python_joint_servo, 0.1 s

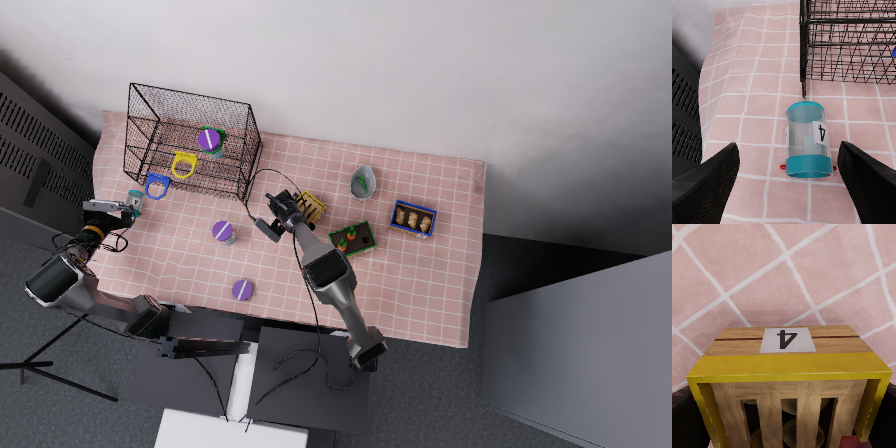R joints 38 124 -87 -7 55 -105, 341 -43 28, 12 -7 -99, 53 85 0, 84. L joints 54 97 -30 75 -38 -34, 294 490 82, 76 12 -64, 7 -99 -10, 75. Camera -6 -209 1212, 29 4 -96, 14 -99 1
right.servo_j([0.665, 2.156, -1.517, -0.126, 0.957, -1.827])
right.gripper.move(0.084)
left.servo_j([0.944, 1.686, -0.527, 1.304, -0.658, -0.586])
left.gripper.move(0.075)

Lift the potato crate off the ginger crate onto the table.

right.servo_j([0.666, 2.150, -1.504, -0.130, 0.943, -1.829])
right.gripper.move(0.042)
left.servo_j([0.976, 1.708, -0.501, 1.332, -0.702, -0.596])
left.gripper.move(0.076)
